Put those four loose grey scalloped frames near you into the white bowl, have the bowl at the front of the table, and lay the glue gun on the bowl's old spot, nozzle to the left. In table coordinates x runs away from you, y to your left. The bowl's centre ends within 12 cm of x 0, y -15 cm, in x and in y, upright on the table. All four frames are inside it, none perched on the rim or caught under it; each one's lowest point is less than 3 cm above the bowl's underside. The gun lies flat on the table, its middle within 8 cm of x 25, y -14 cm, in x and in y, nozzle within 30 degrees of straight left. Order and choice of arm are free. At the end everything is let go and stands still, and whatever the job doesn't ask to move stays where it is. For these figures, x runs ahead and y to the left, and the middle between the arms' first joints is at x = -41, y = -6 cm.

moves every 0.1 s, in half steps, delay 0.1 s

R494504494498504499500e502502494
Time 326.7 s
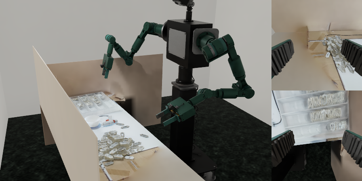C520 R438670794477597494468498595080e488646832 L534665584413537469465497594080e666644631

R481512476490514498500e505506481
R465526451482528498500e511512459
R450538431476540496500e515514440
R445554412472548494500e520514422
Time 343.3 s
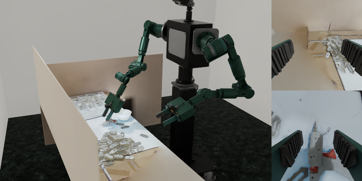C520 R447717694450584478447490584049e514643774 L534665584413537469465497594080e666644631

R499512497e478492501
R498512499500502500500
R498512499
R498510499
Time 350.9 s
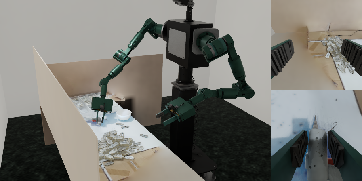C520 R437725695489581443405474482034e483632789 L534665584413537469465497594080e666644631

R500500500500500500514
R500500500500500500513
R500500500500500500507
hold
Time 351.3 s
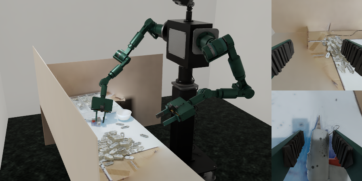C520 R437725695489581443405474482046e483632790 L534665584413537469465497594080e666644631

hold
hold
R500488500
R500476500
R499472502
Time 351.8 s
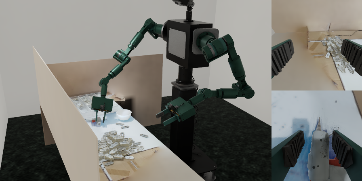C520 R437724695489581443405475483046e482632791 L534665584413537469465497594080e666644631

R499474502
R499476502
R499474502
R500484500
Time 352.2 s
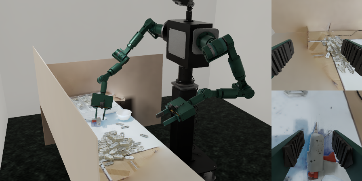C520 R437718695489581443405475482046e480632795 L534665584413537469465497594080e666644631

hold
hold
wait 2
R500500506503498499500e497498503
R497498525506494496500e490492509
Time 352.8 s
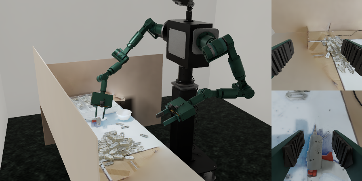C520 R438716695489581443405475482046e479632796 L534665584413537469465497594080e666644631

R494492547511490493500e479486518
R491484567515488488500e470476525
R493472578516484485500e465470528
R498462589517482483500e463466531
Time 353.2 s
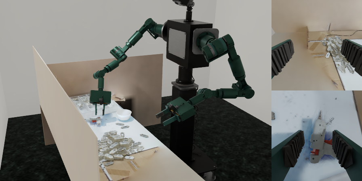C520 R437715707500587450405484472046e474628800 L534665584413537469465497594080e666644631

R500452594516480480500e462462533
R503444592514480479500e464462534
R509442582511482483500e471466532
R510446572508484484500e476470530
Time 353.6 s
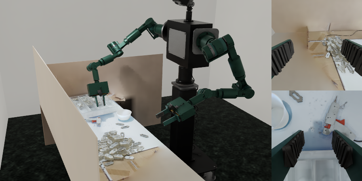C520 R438704726520590462410501457046e467621806 L534665584413537469465497594080e666644631

R506456555505488487500e482476521
R503472533503492492500e489486513
R502490513e495494507
hold
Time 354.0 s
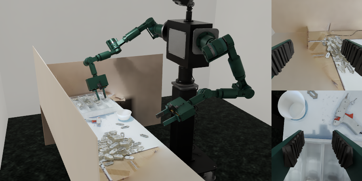C520 R439696736530590467414510450046e463616810 L534665584413537469465497594080e666644631

hold
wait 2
L493510508503502499500e494504498
L475536534506506494500e478516496
L452566568514512486500e456532493
